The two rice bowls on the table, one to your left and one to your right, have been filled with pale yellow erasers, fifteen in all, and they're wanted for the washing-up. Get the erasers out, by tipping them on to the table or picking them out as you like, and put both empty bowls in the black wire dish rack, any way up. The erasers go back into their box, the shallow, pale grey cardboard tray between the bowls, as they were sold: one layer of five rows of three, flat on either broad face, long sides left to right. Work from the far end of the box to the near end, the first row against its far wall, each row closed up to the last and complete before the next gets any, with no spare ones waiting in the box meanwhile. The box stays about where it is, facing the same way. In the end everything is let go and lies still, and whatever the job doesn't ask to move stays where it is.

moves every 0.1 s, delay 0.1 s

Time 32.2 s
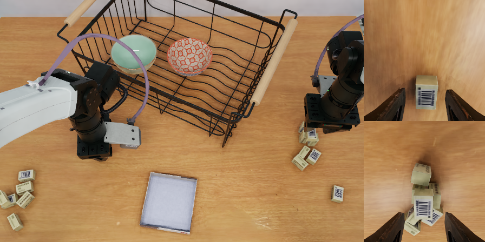C561 R581667339498600502600502493041 L458678328500600500512500401041

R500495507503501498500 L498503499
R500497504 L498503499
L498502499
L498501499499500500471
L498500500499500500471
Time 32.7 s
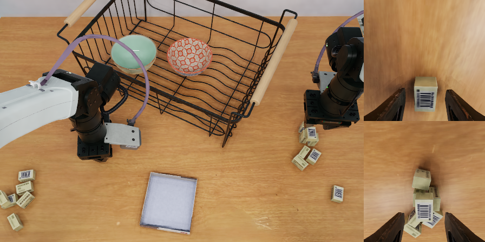C561 R581666341500600504600500492041 L458679328499600499512499401035

L498500500500500500482
L499500500500500499494
L500500500500500499494
L500500499500500499494
L501490499500500499504
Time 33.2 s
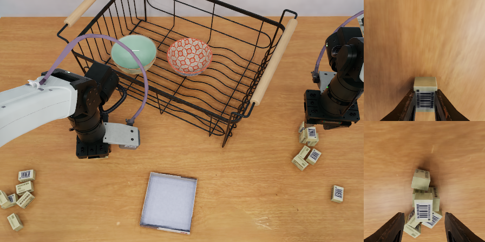C561 R581666341500600504600500492041 L457679328499600499512499401019

L501480499
L507458496503501499500
L513438495506503498500
L535441483515507495500
L554454471523510493500
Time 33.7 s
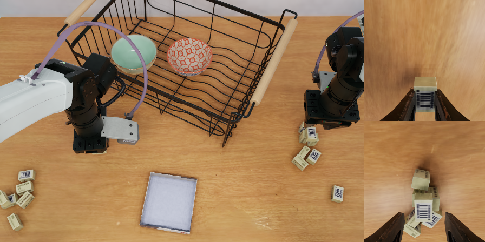C561 R581666341500600504600500492041 L459670328500600501511501401019

L568477460528512493500
L570494460530511492500
L565500475532507491500
L561498486532504489500
L546497499527500489500
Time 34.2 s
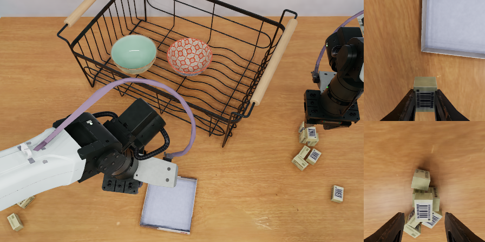C561 R581666341500600504600500492041 L483664310509596527487528405019

L533497506522497489500
L518495511515495491500
L509493512511494493500
L506492509508495494500
L505493506506496495500
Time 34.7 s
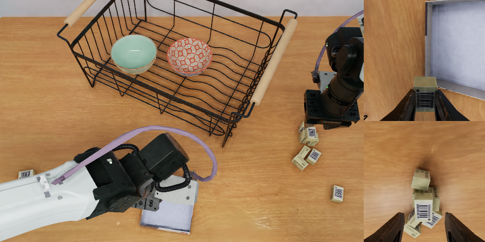C561 R581666341500600504600500492041 L492665309515589543487545411019

L504494504505497496500
L504495503505497496500
L503496503504497497500
L502496502503498497500
L502496502
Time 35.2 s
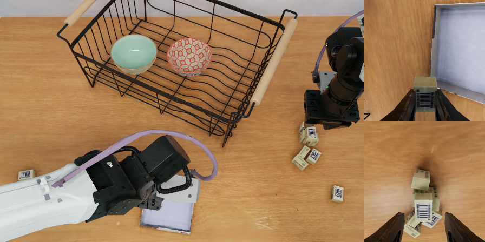C561 R581666341500600504600500492041 L493664310516587546491548413019

L501497501
hold
hold
L499502499
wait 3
R499504497499499500500 L502505500500499502500
R498508494498499500500 L505508501500498503500
R498513493496499500500 L504516501498498506500
